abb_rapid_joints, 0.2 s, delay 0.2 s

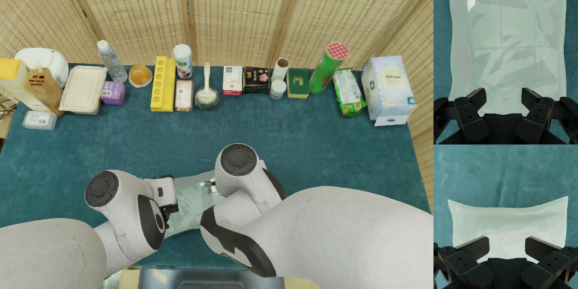R joints 11 12 14 -149 -9 161 65, 389 -57 47, 0 0 -100, -97 -23 0, 55. L joints -10 5 -13 -162 -51 170 59, 347 133 47, 5 -19 -98, -97 -23 -1, 48. Camera 231 -11 852, 36 -1 -93, 2 -100 1
T_ROB_R: MoveAbsJ [11.5,11.9,13.7,-149.4,-9.3,160.9,64.9], vmax, fine, tool0;
T_ROB_R: g_MoveTo 55.0;
T_ROB_L: MoveAbsJ [-9.6,4.7,-13.0,-161.9,-50.8,169.9,58.9], vmax, fine, tool0;
T_ROB_L: g_MoveTo 48.4;

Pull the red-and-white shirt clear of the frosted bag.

T_ROB_R: MoveAbsJ [11.3,12.2,13.7,-149.4,-9.2,161.2,64.6], vmax, fine, tool0;
T_ROB_L: MoveAbsJ [-5.2,1.9,-10.0,-165.4,-53.2,168.2,68.6], vmax, fine, tool0;
T_ROB_L: g_MoveTo 48.7;
